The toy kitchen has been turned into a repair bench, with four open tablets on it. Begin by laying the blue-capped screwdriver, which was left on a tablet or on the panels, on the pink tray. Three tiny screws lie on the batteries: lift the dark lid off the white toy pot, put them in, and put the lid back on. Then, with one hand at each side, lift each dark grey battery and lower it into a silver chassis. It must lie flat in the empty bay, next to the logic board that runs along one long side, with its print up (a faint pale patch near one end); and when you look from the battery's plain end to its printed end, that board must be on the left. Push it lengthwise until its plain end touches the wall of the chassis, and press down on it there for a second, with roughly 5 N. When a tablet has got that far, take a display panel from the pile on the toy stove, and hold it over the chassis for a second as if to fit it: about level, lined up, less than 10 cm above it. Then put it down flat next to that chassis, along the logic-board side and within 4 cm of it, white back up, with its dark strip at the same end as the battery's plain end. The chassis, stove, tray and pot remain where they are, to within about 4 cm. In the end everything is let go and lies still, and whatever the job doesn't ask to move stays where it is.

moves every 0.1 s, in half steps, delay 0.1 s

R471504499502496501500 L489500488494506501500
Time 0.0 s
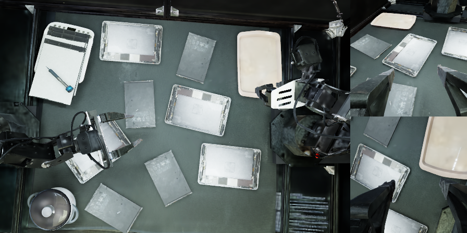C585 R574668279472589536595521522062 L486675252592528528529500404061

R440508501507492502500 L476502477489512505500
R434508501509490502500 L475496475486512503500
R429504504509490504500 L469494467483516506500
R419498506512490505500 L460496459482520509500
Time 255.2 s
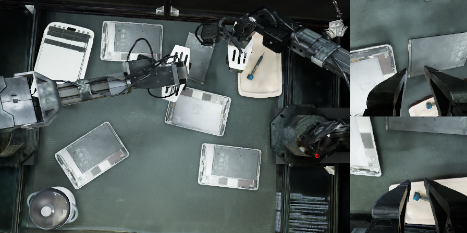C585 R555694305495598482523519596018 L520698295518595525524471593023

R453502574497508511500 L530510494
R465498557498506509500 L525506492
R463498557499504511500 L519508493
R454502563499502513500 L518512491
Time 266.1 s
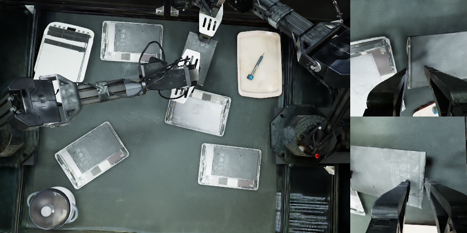C585 R536701325484596477531527591019 L525703292517596522532473591023

R503482433501534504500 L480446509506532492500
R500488430501534504500 L482452509506532490500
R500492428501534504500 L484454510505532488500
R497494426499532504500 L487454512507532488500
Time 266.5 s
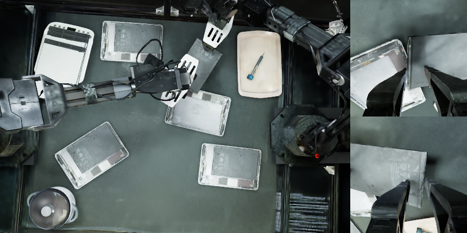C585 R540700316479596482552526581020 L521702287522596517553474581023

R496494427500532506500 L489454513507532488500
R495494425500534506500 L491452513507532488495
R492494421501534506500 L497450513507532486495
R490494422501534506500 L499450513507532486500
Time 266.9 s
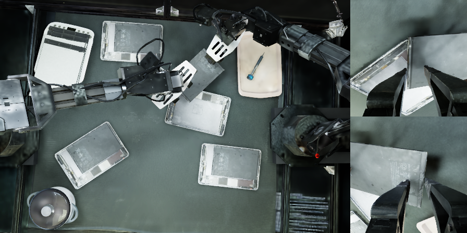C585 R543700305475596487570527566020 L518702282525596511571474566022

R489494424501534506500 L503450512506534484500
R489494426501534506500 L507448513508534483500
R488494431502534508500 L507448511506532484500
R487492433504534507500 L510448508506532484507
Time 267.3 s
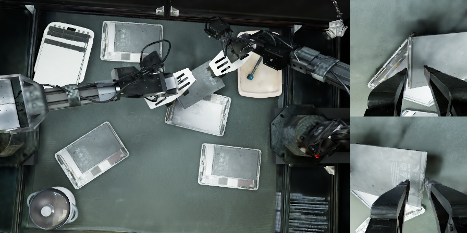C585 R546701294473596494584527547020 L516703277528596505585473546022

R487492435504536509500 L512448505506534484500
R488492439504536509500 L515448502506534482500
R487490441504536509500 L520450499506534482500
R484488444506536509500 L524452496504534484500
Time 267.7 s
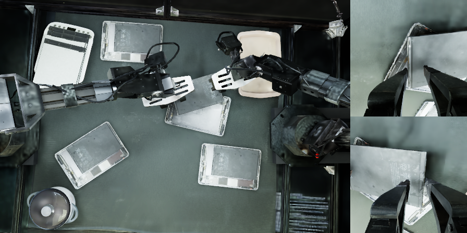C585 R547701283471596501593528524020 L514703274528596498593473523022

R482488445507534511500 L527460491504536484500
R477488444505532511500 L529468486503536487500
R477488444505534511500 L530470482503536487500
R477488444505534511500 L529470478501536489500
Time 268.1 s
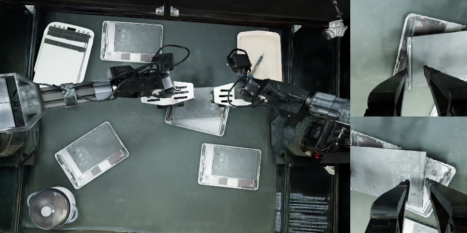C585 R548701270472596509596528496021 L513703270527596491596473497022

R477488467505518511500 L529468486501524487500
R479494474504512509500 L529472484499520488500
R480500480504516507500 L530474482499518488500
R480502478503516505500 L530476480501518489500
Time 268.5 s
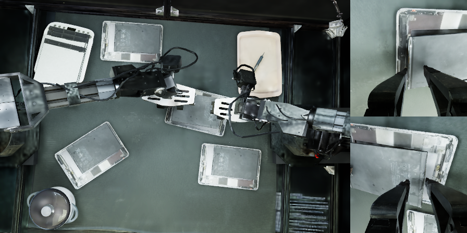C585 R547701264473596512595528485021 L513704269525596487595473486021

R482502486503510505500 L528476480501516489500
R484508496503504505500 L526480481499510490500
R487510505 L524484481499506490500
R486512510 L522488482499504490500
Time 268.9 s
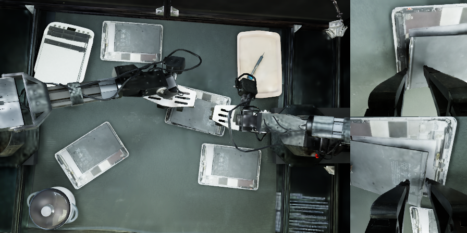C585 R547703260473595513594529480021 L513705268524596486594473480021

R486512510503502503500 L522488482500504492500
R486510510 L520492480500504492500
R486510510 L517494479498504492500
R486510510 L515494480498504492500
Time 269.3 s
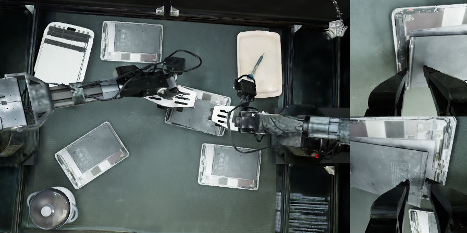C585 R547705260474596514594529479021 L513707268524596486594473479021

R486506510 L517490479498502492500
R486502510 L518486481500502492500
R486500510 L518484481500502492500
R488498509 L518482481500502492500
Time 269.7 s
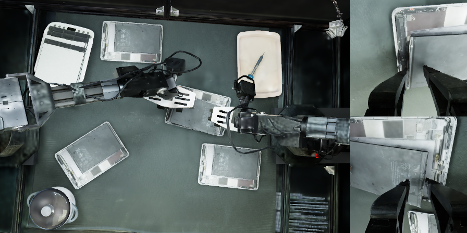C585 R547706260474595514594529479021 L513708268524596486594473479021

R488498511 L518482481500502492500
R488498511 L518482481499502494500
R486498510 L516482483499502494500
R488498509 L516480483500502494500
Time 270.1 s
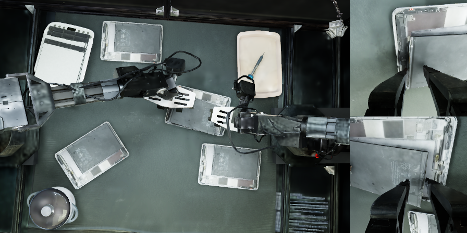C585 R547706260473595514594529480021 L513708268524596486594473479021

R488498509 L519480485500502492500
R487496507 L516482483500502494500
R487496507 L516482483500502494500
R488496509 L518482483500502494500
R488496509 L518482483500502494500
R489500513 L521482484500502492500
R490502517 L524478488500502492500
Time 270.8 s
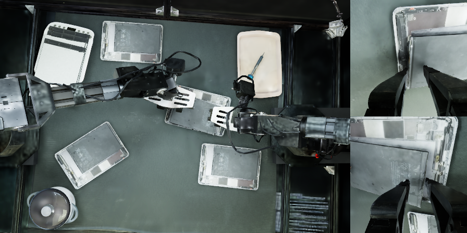C585 R547706260474595514594529480021 L513708268524596486594473479021

R493502520 L524480490500502492500
R492504518 L524482488500502492500
R489508515 L521486486500502492500
R489508513 L520486489500502492500
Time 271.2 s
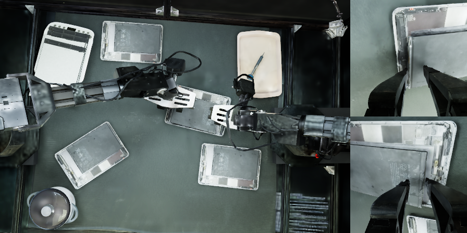C585 R547708262474595514594529480021 L513708268524596486594473479021

R488502511 L520486489500502492500
R488498509 L519488487500502492500
R488496509 L519488487500502492500
R488496509 L517488485499502494500
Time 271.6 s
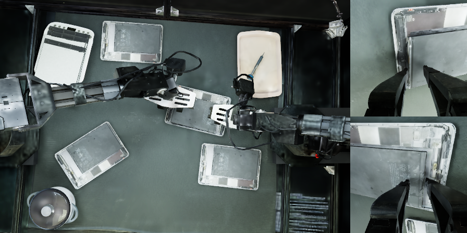C585 R548709262474596514594528480021 L514708268525596486594473479021

R486494510 L517488485499502494500
R486494510 L517486485499502494500
R486494510 L517486485500502494500
R486494510 L517486487500502494500
R486494510 L517486487500502494500
R486494510 L517486487500502494500
R486494510 L517486487500502494500
R486494510 L517486487500502494500
R486494510 L517486487500502494500
R486496510 L517492487499502494500
R488498509 L515498488499502494500
R488500511 L517502485500502494500
R487502512501500506500 L517502487500502494500
R486502510501500506500 L516504490500502494500
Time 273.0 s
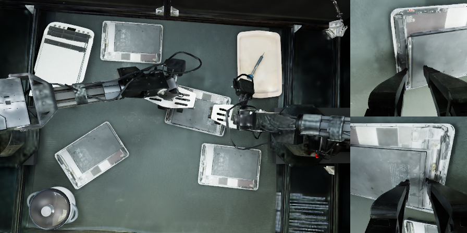C585 R548710262475596514594528480021 L514710268525596486594473479021

R486500508501502506500 L515504488500502494500
R486498508501502506500 L515498486500502494500
R484496508501500506500 L515496488499502494500
R486496508 L515496488499502494500
